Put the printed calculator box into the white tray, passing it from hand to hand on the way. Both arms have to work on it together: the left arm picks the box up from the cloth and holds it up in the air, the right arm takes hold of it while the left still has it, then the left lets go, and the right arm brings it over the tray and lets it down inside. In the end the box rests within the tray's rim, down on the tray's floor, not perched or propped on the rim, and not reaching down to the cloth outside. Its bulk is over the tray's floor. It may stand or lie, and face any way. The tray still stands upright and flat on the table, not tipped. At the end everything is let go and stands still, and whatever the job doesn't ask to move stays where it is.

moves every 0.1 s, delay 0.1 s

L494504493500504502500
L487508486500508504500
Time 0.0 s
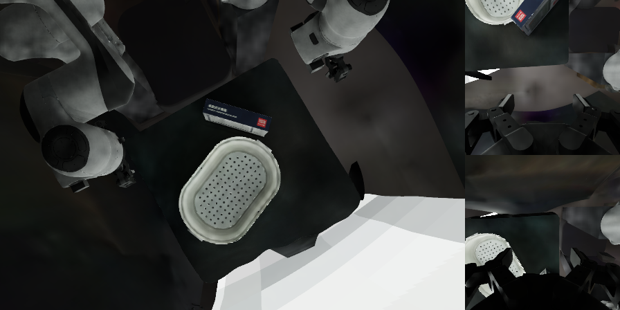C587 R440745266498600502454497589085e386657369 L551741321499600499454501589085e497658427

L476517472500517507500
L466526460500523511500
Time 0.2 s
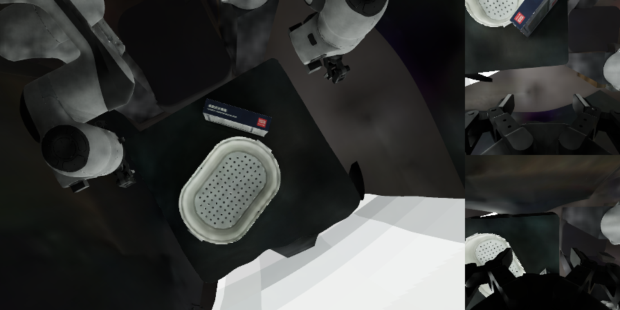C587 R440745266498600502454497589085e386657369 L549741320499600498458501591085e498657427

L462535452500527513500
L462540449501528515500
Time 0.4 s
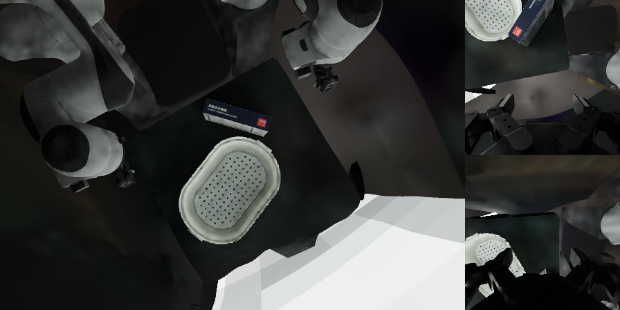C587 R440745266498600502454497589085e386657369 L544744315495600498469500595085e501656424

L464544450502529515500
L467546451502529515500
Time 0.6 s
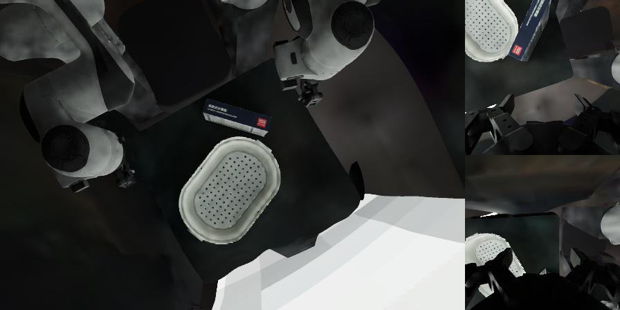C587 R440745266498600502454497589085e386657369 L538749308488599499483499599085e506653418

L468549452501529515500
L469551454501529514500
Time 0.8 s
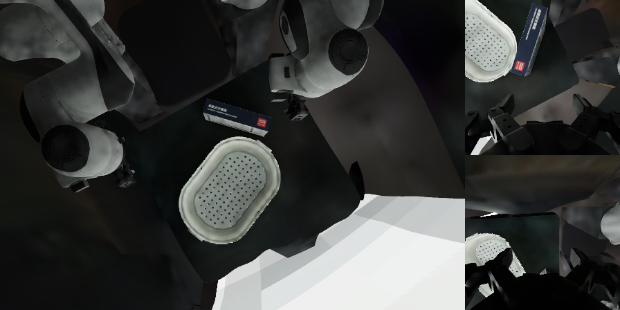C587 R440745266498600502454497589085e386657369 L532755302482598501498498600085e510651408

L474550461501526513500
L478547467501523511500
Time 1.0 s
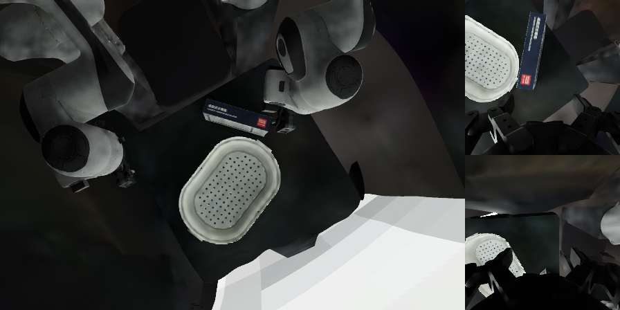C587 R440745266498600502454497589085e386657369 L528762296476597504512499599085e514650398

L485538476501517509500
L489530483501513507500
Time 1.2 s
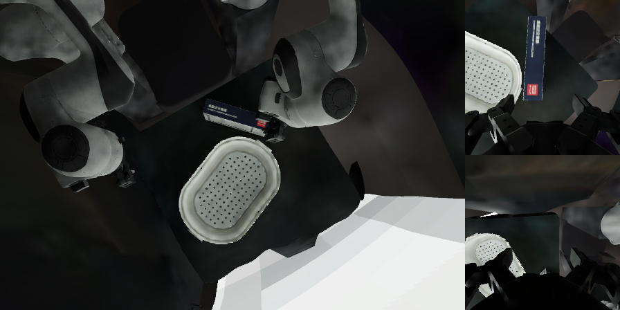C587 R440745266498600502454497589085e386657369 L523770292471595509526499597085e516650388

L494518488500508505500
L497510491499504504500
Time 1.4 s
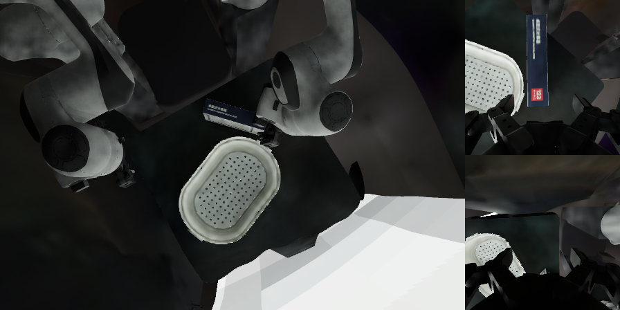C587 R440745266498600502454497589085e386657369 L522773291470595511531499595085e516650383

L499504493499502503500
L499503495
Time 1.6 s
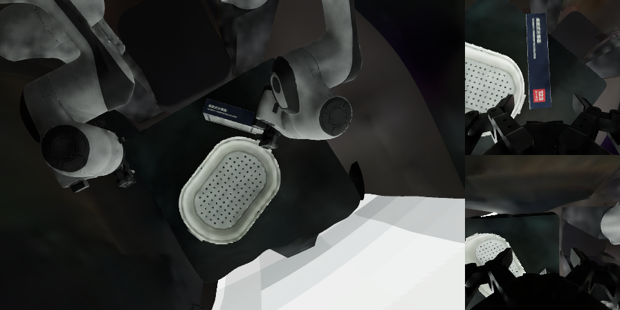C587 R440745266498600502454497589085e386657369 L522774290469594511532499595085e517651382

L498503496
L498503497
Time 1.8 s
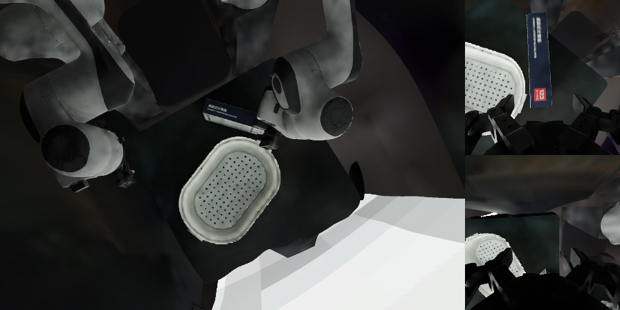C587 R440745266498600502454497589085e386657369 L523774290469594511532500595085e517651381

L498503497
L498503497
L497504497
L497504497
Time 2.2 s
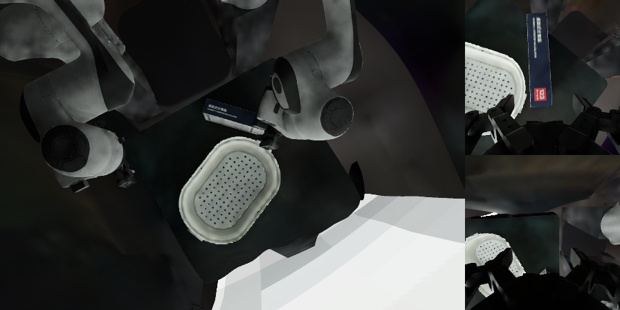C587 R440745266498600502454497589085e386657369 L523773290469594511532500595085e517651381

L498504497
L498504498
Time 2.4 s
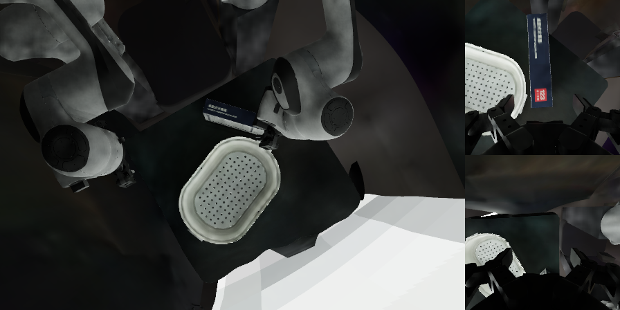C587 R440745266498600502454497589085e386657369 L522774290468594511532500595085e517651381

L499503498
L499503498
L499503498
L498503497
L498503497
L499503498
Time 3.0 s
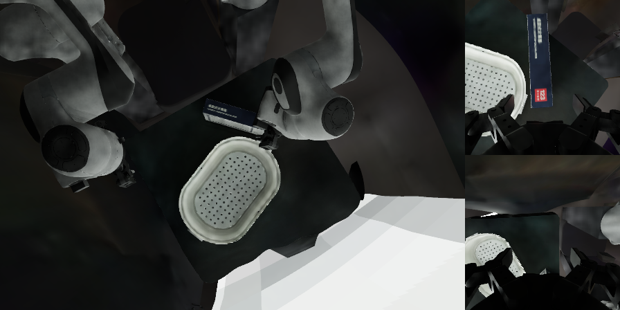C587 R440745266498600502454497589085e386657369 L522774290468594511532500595085e517651381

L499503498
L499502498
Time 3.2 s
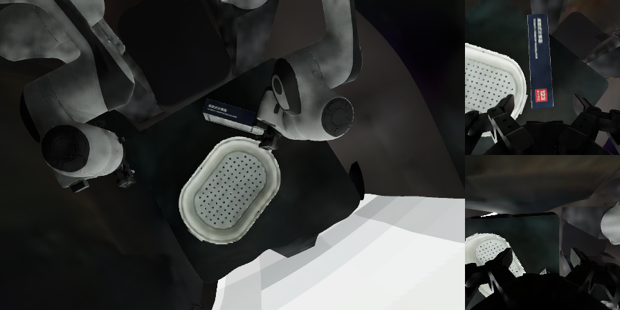C587 R440745266498600502454497589085e386657369 L522774289468594511532500595085e517651381

L499502498
L499502498
L499502498
L499502498
L499502499
L500502499
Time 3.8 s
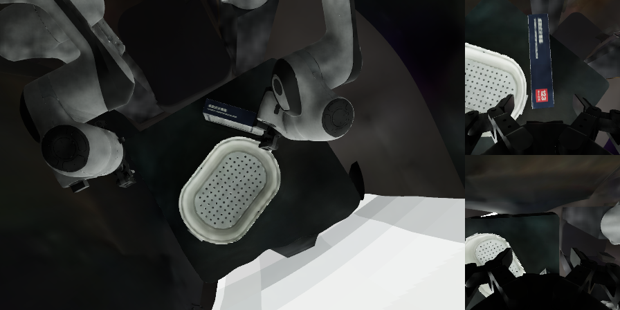C587 R440745266498600502454497589085e386657369 L522774289468594511532500595085e517651380

hold
hold
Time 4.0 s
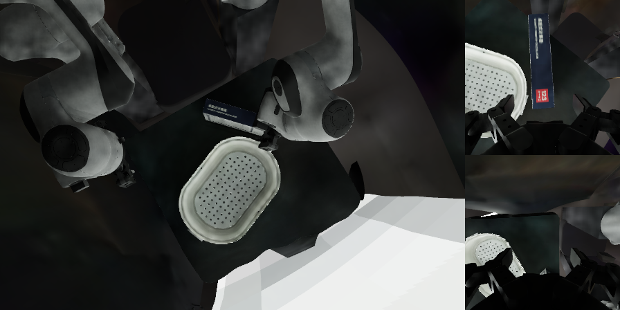C587 R440745266498600502454497589085e386657369 L522774289467594511532500595085e517651380

hold
L496508501500498500500
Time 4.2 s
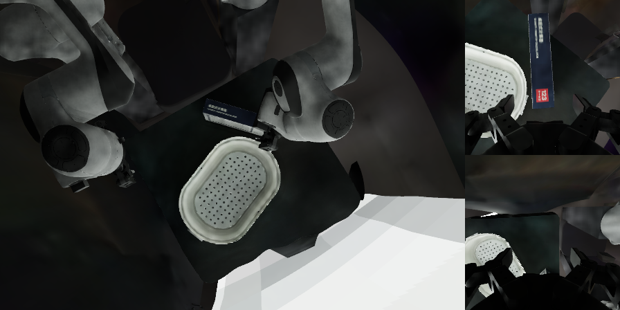C587 R440745266498600502454497589085e386657369 L522774289467594511532500595085e517651380

L493517501500497500500
L490529503500496499500
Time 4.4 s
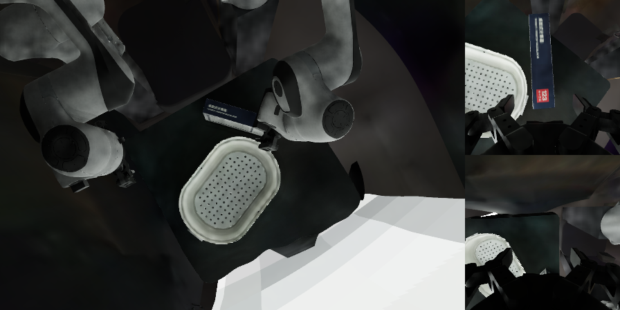C587 R440745266498600502454497589085e386657369 L522775289467594511532501595085e517651379

L487538505500495499500
L487538507501496499500
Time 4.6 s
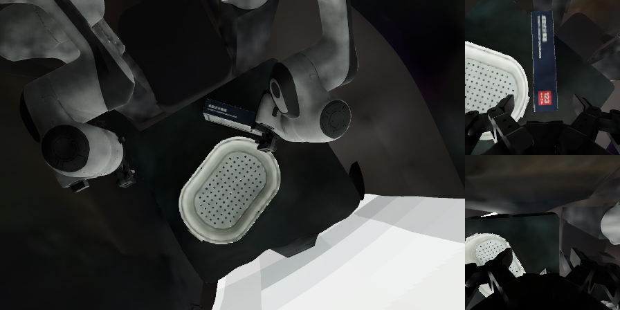C587 R440745266498600502454497589085e386657369 L520780288467594509530501596085e517652377

L488533507
L491522505500499499479
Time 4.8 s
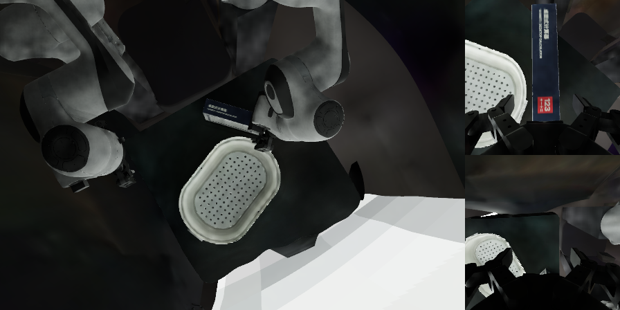C587 R440745266498600502454497589085e386657369 L519784289466594510528500596085e517652374

L494514503499500499479
L496506503499500499460
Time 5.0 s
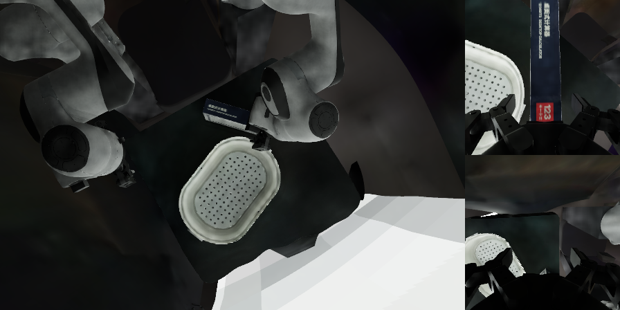C587 R440745266498600502454497589085e386657369 L518788290467594510528499596077e517653372

L497502503499500500460
L498501503499500500460
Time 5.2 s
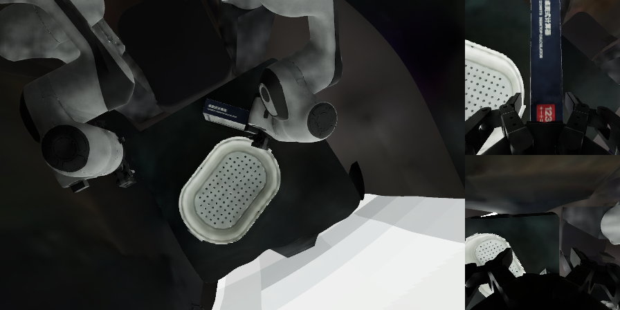C587 R440745266498600502454497589085e386657369 L518789289467594510528499596060e517653371

L498501503499500500460
L498501504499500499460
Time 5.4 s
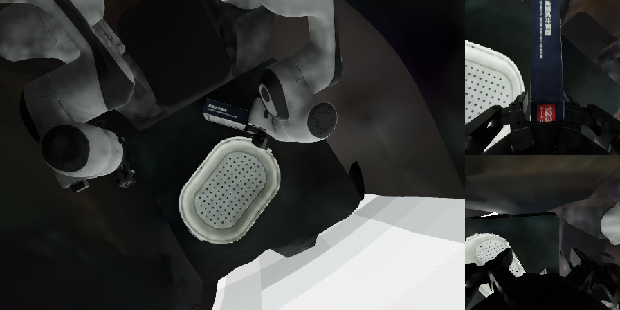C587 R440745266498600502454497589085e386657369 L517789289467594510528500596042e517653371

L498501504499500499462
L498501504499500499467
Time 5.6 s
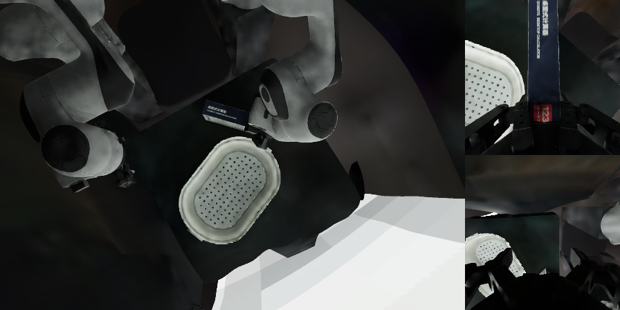C587 R440745266498600502454497589085e386657369 L517789289466594510528500596032e517653371

L498501504499500499469
L498501504499500499469
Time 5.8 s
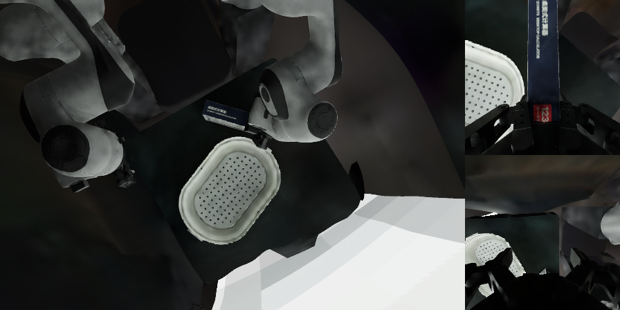C587 R440745266498600502454497589085e386657369 L517789289467594510528500596031e517653371

L498501504499500499469
L498501504
L498501504
L498501504
L498501504
R507498500501501499500 L498493504
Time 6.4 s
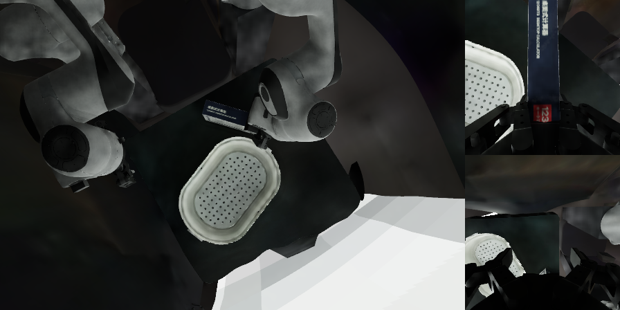C587 R440745266498600502454497589085e386657369 L517789289467594509528500596031e517653372

R515496500501501497500 L498486504
R530493499502502494500 L498472503500498500490
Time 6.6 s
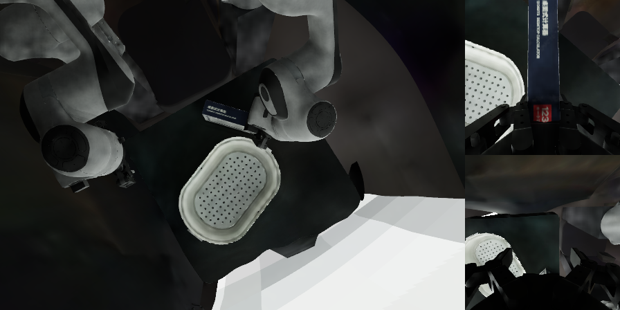C587 R440745266499600502454498589085e386657369 L517789289467594509528500596031e517653372

R543492499503503492500 L499459503500495500490
R556492497504504490500 L500449503501486500490
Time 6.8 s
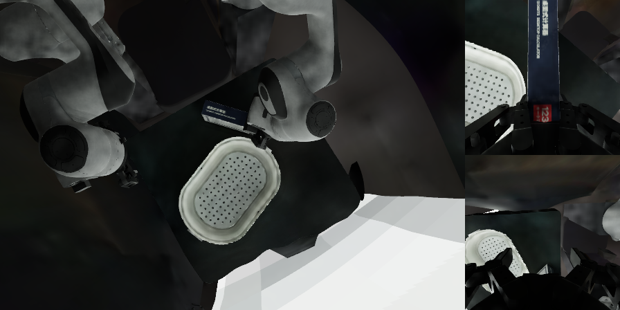C587 R443743266502600503454499589085e386657368 L517787289467594508527501596031e517653373

R564494496505504490500 L500444503501479500490
R568497495506505489500 L501444500502474500490
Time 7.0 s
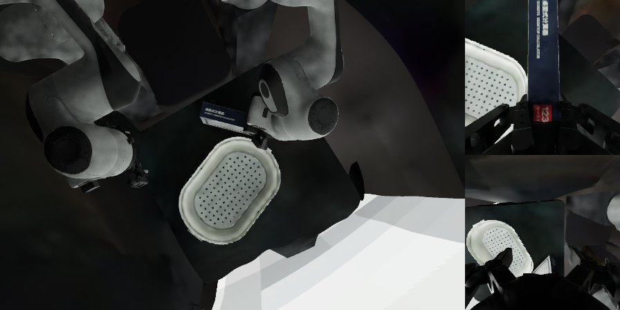C587 R451741267508600504456500590085e386656366 L516782288466594506521502598031e516652377

R570500494506505489500 L500446499502471500490
R570505493506505489500 L497453493502470500490
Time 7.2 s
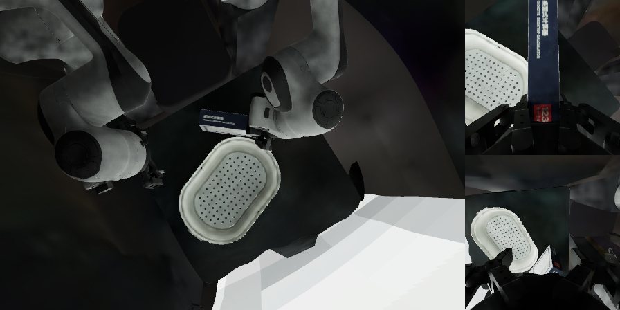C587 R460740267514599506457501590085e387654362 L517775286466594501509502600031e516650382

R570509493506505489500 L494459487502469500490
R563514495506505490500 L493470483502472501490
